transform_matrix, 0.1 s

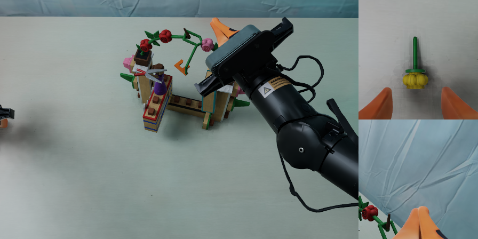R 351 -81 348, 90 44 -3, 41 -80 45, 0. L 348 427 45, 27 1 -96, 4 -100 0, 46. Camera -11 -3 706, 48 -3 -88, -2 -100 2
right matrix: -0.174 0.409 0.896 0.351 0.411 -0.796 0.444 -0.081 0.895 0.445 -0.030 0.348; gripper: 0.000
left matrix: 0.962 0.041 0.270 0.348 0.040 -0.999 0.008 0.427 0.270 0.003 -0.963 0.045; gripper: 0.046

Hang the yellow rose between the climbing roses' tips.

right matrix: -0.174 0.409 0.896 0.351 0.412 -0.796 0.444 -0.081 0.894 0.447 -0.030 0.348
left matrix: 0.961 0.036 0.274 0.352 0.035 -0.999 0.011 0.429 0.275 -0.001 -0.962 0.034; gripper: 0.047
